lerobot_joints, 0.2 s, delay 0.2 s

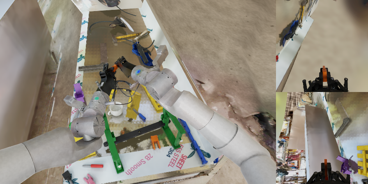R joints 73 9 -52 -69 131 -8 -44, 690 65 256, 84 46 -29, -13 -36 -93, 5. L joints -112 37 123 -97 129 -20 -33, 656 93 250, 95 -31 -1, 13 36 93, 9. Camera 121 71 694, 68 -10 -73, -15 -99 0
{"right_j1.pos": 72.8, "right_j2.pos": 9.1, "right_j3.pos": -52.4, "right_j4.pos": -69.5, "right_j5.pos": 131.3, "right_j6.pos": -8.0, "right_j7.pos": -43.8, "right_grip.pos": 8, "left_j1.pos": -112.3, "left_j2.pos": 36.9, "left_j3.pos": 123.0, "left_j4.pos": -96.7, "left_j5.pos": 129.4, "left_j6.pos": -20.2, "left_j7.pos": -33.5, "left_grip.pos": 13}

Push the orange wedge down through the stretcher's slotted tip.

{"right_j1.pos": 72.8, "right_j2.pos": 9.1, "right_j3.pos": -52.4, "right_j4.pos": -69.5, "right_j5.pos": 131.3, "right_j6.pos": -8.0, "right_j7.pos": -43.8, "right_grip.pos": 35, "left_j1.pos": -112.3, "left_j2.pos": 36.9, "left_j3.pos": 123.0, "left_j4.pos": -96.7, "left_j5.pos": 129.4, "left_j6.pos": -20.2, "left_j7.pos": -33.5, "left_grip.pos": 0}
